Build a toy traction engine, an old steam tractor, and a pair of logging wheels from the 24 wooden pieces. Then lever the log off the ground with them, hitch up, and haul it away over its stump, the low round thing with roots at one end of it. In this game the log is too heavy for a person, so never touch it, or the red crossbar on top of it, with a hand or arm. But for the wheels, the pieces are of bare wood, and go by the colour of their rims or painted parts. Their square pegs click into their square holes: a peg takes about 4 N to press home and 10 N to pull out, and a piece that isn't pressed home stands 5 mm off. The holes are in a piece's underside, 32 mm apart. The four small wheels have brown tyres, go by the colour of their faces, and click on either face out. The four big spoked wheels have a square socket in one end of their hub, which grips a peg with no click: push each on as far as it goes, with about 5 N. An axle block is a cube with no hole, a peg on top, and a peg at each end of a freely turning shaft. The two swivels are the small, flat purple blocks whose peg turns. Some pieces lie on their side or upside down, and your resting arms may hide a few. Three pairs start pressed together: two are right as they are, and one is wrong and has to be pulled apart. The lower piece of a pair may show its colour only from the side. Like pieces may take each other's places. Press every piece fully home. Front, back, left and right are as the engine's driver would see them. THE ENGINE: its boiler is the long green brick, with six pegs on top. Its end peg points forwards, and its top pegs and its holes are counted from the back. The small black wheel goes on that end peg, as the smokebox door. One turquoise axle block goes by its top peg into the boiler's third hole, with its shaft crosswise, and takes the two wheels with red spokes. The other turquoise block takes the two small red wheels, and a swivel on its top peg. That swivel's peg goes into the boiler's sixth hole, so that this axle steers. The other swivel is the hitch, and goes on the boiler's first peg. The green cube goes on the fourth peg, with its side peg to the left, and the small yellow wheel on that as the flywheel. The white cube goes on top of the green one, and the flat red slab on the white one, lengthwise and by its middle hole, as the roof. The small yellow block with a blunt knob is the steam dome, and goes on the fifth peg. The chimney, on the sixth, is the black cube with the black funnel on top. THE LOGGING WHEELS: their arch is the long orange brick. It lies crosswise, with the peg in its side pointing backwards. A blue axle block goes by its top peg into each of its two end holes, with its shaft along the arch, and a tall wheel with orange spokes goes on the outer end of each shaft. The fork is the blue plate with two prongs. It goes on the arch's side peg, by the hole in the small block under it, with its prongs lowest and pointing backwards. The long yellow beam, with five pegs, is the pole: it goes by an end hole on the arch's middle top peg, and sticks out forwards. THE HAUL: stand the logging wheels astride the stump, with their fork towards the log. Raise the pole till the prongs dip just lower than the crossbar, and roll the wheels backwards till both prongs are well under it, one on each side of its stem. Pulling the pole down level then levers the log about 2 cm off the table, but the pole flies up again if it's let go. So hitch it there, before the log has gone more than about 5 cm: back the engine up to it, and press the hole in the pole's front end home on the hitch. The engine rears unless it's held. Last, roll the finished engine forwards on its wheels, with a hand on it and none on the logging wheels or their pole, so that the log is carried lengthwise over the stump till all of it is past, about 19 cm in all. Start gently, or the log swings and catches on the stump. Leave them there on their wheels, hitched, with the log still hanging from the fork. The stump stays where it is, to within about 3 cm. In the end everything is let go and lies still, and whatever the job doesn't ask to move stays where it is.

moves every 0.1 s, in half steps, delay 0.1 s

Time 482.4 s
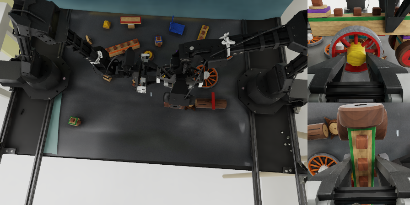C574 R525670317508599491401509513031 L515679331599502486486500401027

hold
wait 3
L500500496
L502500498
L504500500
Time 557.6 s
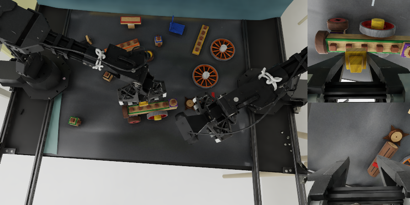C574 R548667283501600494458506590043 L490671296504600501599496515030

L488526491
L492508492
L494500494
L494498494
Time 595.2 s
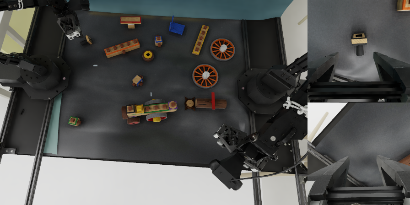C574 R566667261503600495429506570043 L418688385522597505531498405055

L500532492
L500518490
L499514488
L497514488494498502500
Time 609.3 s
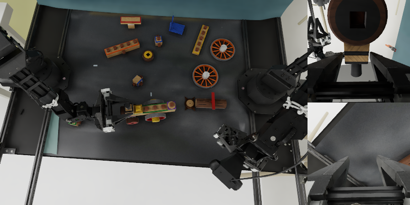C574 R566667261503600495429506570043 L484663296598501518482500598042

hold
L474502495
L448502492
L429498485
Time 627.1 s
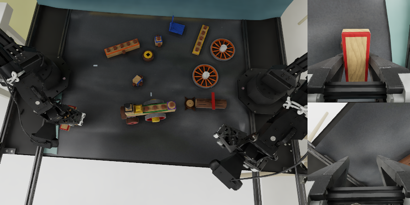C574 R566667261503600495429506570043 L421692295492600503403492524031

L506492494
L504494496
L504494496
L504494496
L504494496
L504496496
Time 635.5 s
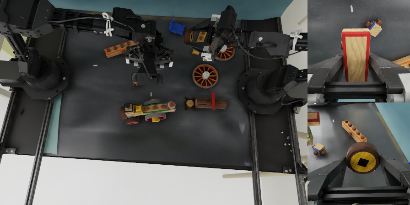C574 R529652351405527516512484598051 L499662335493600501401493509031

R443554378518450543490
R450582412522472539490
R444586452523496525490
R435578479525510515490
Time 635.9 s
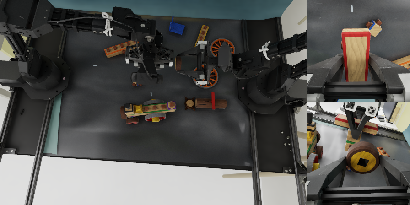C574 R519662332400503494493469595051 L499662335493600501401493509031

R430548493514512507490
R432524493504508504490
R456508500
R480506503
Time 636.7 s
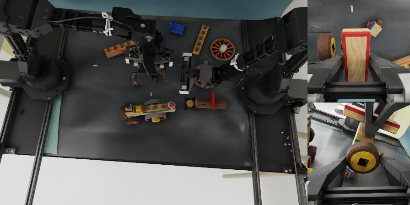C574 R508668331400500499499463593051 L499662335493600501401493509031

R498504502
hold
hold
hold
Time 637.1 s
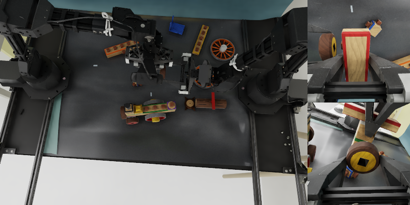C574 R508669331400501500500463593051 L499662335493600501401493509031

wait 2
R496500498
R490502496
R490502494
R490502494
R492502496
R494504496
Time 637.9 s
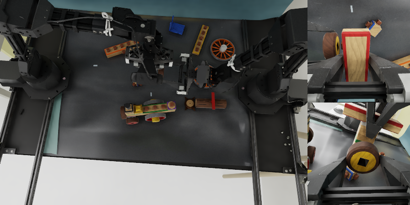C574 R506669331400500500500463593051 L499662335493600501401493509031

R496504496
R494502498
R496502498
R496502498
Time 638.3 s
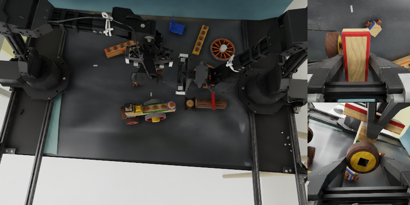C574 R505669331400500500500463593051 L499662335493600501401493509031

R496502498
R496502498
R496502500
R494502498
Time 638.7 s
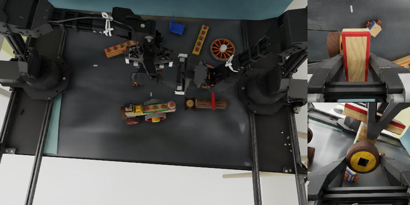C574 R504669331400500500500463593051 L499662335493600501401493509031

R492500498
R492500500
R494498500
hold
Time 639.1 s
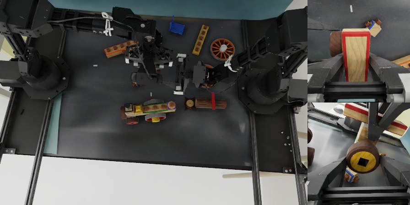C574 R503669331400501500500463593051 L499662336493600501401493509031

hold
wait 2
R494498498
R490498498
R486498503
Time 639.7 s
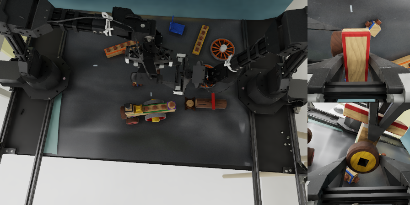C574 R502669331400501500500463593051 L498662336493600501401493509031

R486498501
R484498501
R484500501
R486500501 L504500500
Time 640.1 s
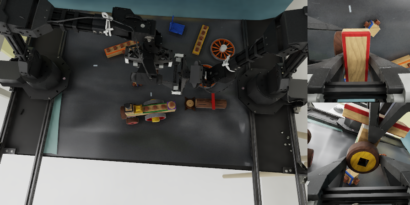C574 R501670331400501500499463593051 L498662336491600501401491509031

R490496500 L508498498
R492496500 L510498500
R492496500 L510498500
R502496500 L510496500
R510496500 L510496500
R518494499 L510498500
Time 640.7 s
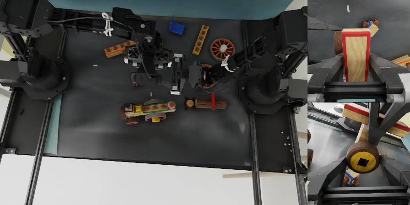C574 R500670331400501500500463593051 L497662336491600501401491508031

R524496499 L508496500
R520496499 L506496500
R514496499
R510496500
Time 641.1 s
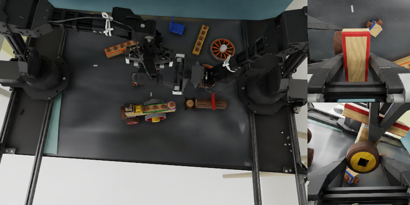C574 R502669331400500500500463593051 L499662336494600501401494509031

R510498500
R510500500
R508498500
R508500500
R506500500 L496504498
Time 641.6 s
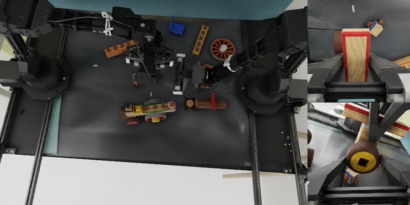C574 R503669331400500500500463593051 L500661335495600501401495509031

R504502502 L496504500
R504502500 L494504500
L494504500
L494504500
L494504498
L494504500
L494504500
L494504500
R496502500 L494504498
R488502501 L494504500
R490502500498500498514 L494504500
R492502500498500498514 L494504500
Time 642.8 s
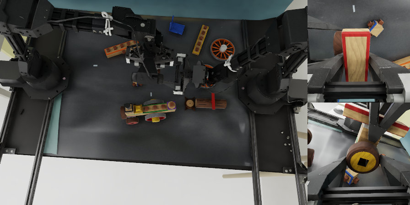C574 R503669331400500500500463593052 L499661335494600501401494509030

R494502500500500500511 L496504500
R494500500
R494500500
R494502500
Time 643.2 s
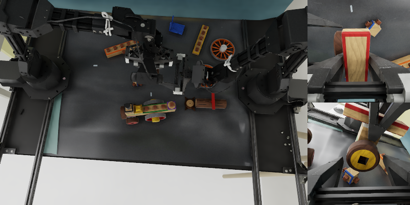C574 R503669331400501500500463593063 L499662336493600501401493508030

R494502500
R496500500
hold
R524500499
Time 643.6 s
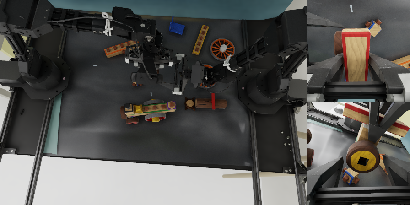C574 R502669331400501500500463593063 L499662336493600501401493509030

R548498498
R564500497
R566496497
R546496498
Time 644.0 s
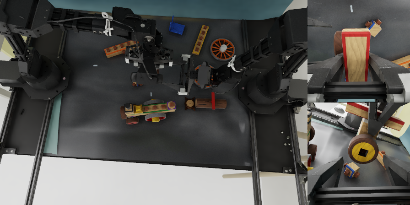C574 R510670330400500500500463593063 L499662336493600501401493509030

R524498501
R512498499
R508498502
R508500502
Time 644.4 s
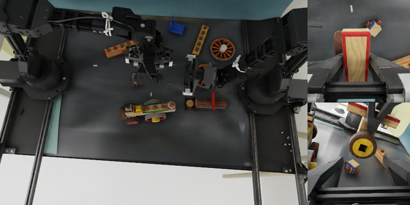C574 R512669330400500500500463593063 L499662336493600501401493509030

R508500502
R506500502
hold
hold
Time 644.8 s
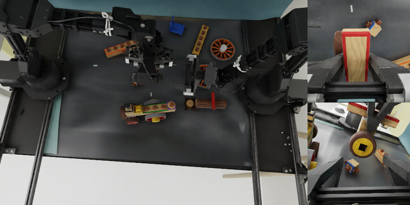C574 R513669330400500500500463593063 L499662336493600501401493509030

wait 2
L502476494500508500490
L503454484500518500490
L504446464500544498490
L506452448500564498490
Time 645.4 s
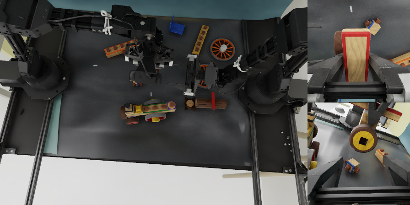C574 R513669330400501500500463593063 L499657333493600502402493520030

L503466434500576498490
L503478432502578500490
L503488434502578500490
L501494434502578500490
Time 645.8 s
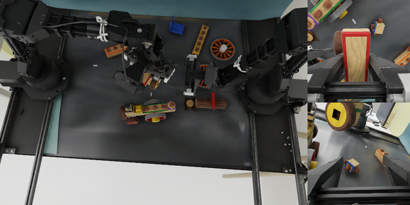C574 R513669330400500500500463593063 L501651320496600504424494564030

L499498434502578500490
L499500434502578500490
L497514436502576500490
L495524440502572500490
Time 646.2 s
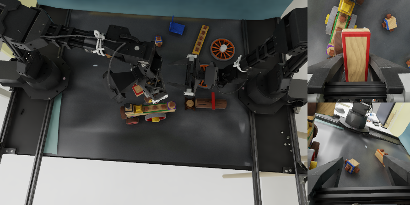C574 R513669330400500500500463593063 L501651306498600506464494593030

L498540458502550500490
L497554474502530502490
L498542492502512502490
L500524500
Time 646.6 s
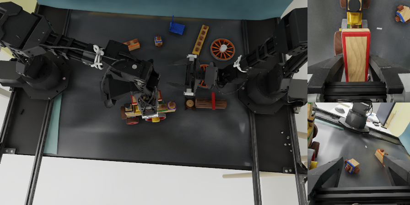C574 R513669330400500500500463593063 L501657299501600506487494599030

L498512502
L498512504
L498510504
L498506502
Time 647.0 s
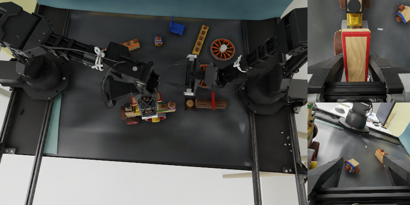C574 R513669330400500500500463593063 L501658299500600506487494599030

L500506502
L500506502
L500504500
hold
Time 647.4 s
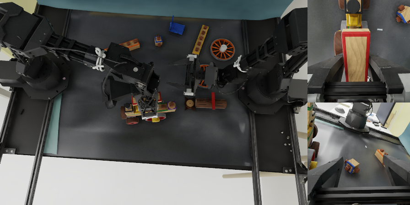C574 R513669330400500500500463593063 L501658299500600506487494599030

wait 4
L498518496500502500490
L496534492500504500490
L496536494
L498528494
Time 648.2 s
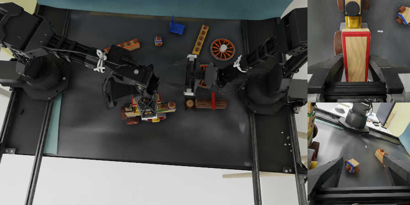C574 R513669330400500500500463593063 L500663299499600507488493599030

L498522498
L500518500
L500510500
L500506498
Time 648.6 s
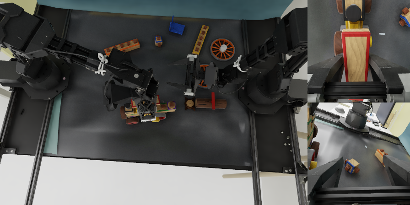C574 R513669330400500500500463593063 L500666298500600507489493599030

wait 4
L500502498
L500504496
L500504496
L500504498
